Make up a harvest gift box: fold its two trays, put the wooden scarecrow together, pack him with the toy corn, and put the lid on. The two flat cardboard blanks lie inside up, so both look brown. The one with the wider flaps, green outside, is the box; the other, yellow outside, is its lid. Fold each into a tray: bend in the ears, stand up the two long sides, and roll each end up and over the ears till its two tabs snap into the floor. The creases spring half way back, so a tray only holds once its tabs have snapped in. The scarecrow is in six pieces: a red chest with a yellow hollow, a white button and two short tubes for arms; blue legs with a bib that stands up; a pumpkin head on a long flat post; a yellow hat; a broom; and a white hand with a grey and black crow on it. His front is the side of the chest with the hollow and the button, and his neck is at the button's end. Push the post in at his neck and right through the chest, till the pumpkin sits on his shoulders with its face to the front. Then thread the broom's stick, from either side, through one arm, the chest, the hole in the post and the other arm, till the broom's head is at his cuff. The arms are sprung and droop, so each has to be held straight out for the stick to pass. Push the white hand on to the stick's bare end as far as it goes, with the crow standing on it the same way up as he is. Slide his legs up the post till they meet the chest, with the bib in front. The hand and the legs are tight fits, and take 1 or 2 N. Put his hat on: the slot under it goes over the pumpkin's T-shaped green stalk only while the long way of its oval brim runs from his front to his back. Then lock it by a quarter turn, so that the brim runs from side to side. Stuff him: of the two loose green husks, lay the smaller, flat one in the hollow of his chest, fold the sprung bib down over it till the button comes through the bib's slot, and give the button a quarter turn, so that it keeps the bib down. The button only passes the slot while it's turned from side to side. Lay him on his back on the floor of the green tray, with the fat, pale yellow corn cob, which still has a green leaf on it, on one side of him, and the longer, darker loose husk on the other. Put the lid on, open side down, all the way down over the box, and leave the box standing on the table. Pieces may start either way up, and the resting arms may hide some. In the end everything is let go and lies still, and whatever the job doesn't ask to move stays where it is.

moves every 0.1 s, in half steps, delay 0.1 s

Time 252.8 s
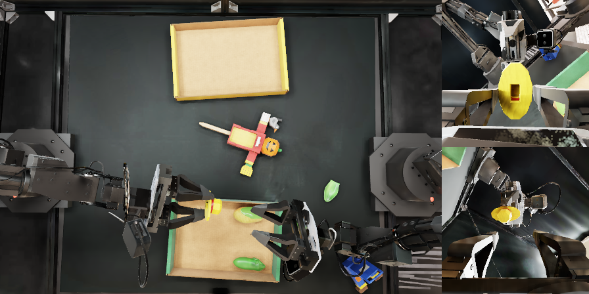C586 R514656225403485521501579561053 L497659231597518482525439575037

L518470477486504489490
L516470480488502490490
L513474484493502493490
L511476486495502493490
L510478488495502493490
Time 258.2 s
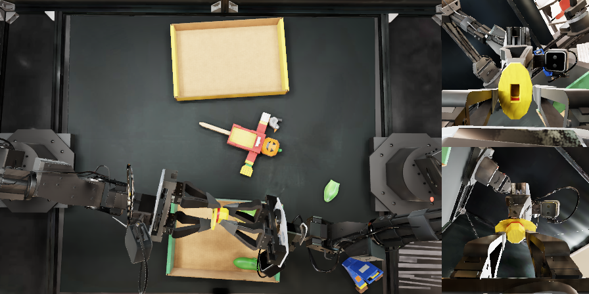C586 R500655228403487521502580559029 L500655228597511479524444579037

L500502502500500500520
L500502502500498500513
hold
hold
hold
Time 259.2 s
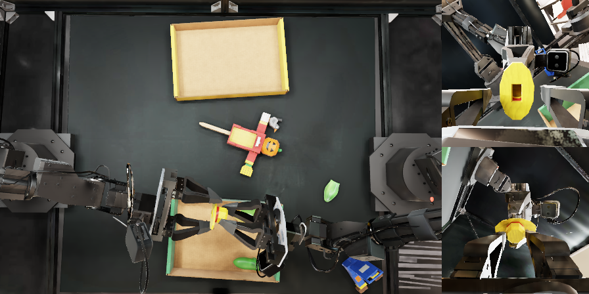C586 R499655228403487521502580559029 L500655228597511480523444580055

R519500495 L456494508
R538504491 L441494510
R544504481497486491490 L472514521501496516506
R539502474495470483490 L509532530501492531506
R534504478492464476490 L532546538501488539500
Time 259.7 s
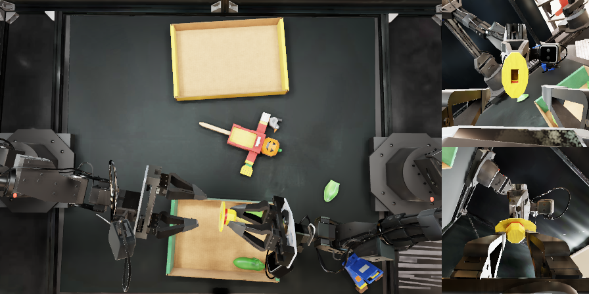C586 R505655225401491514501581558029 L493657231596519481527445579061

R534510480492462474490 L543542544499484538500
R534512480497464473490 L543544542497484538500
R537514476501464470490 L545542543497484538500
R539516474506464468490 L545542543497484540500
R541518477510466467490 L543542542495486540500
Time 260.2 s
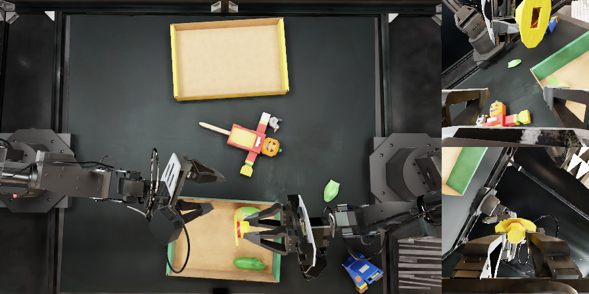C586 R512655220402511486501582557029 L502668239587548491533455583061

R541520477516468468490 L543538542495486538500
R539520476520470467490 L543538542495486538500
R537518476526474468490 L545538543493486537500
R532514479528476470490 L545536543493486537500
R530510479529478473490 L545536545493486537500
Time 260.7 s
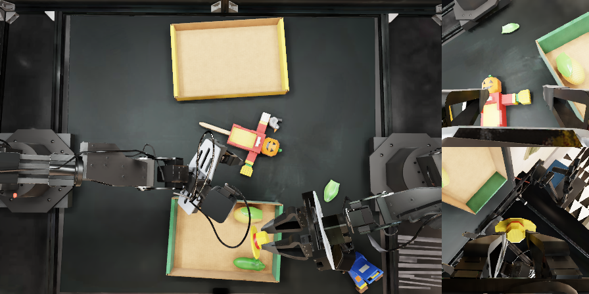C586 R520657215412537469505571570029 L511680247569572496537469587061

R530510479531480473490 L545534543493486537500
R529508477535480476490 L545536545491486537500
R529508475537482476490 L547534545491486537500
R528506479538484478490 L548536547489486537500
R526506478540486481490 L550534548489486537500
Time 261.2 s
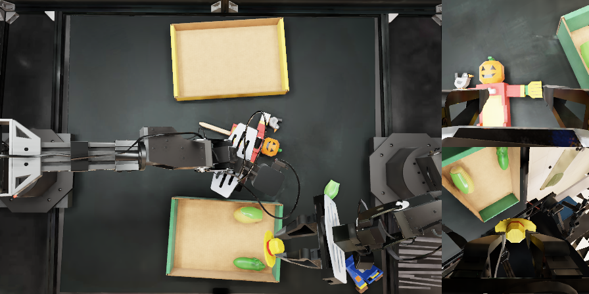C586 R527658212425560471505549587029 L521692256544590497536486592061

R524506480542488483490 L550534548488486532500
R524506480542488483490 L550532548488488530500
R515508486529492487490 L534514535493490519500
R515508486530494489490 L517494519497494508500
R517512487537494488490 L511478506
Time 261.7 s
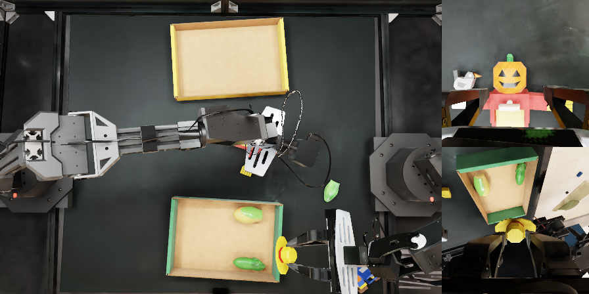C586 R532658209433573483502524597029 L528703264523597493530499595061

R522510480545492490490 L508474501
R522510482546492490490 L506474501
R521508483548494494490 L506474501
R519508485549494497490 L506476501
R519506485549496499490 L506476501
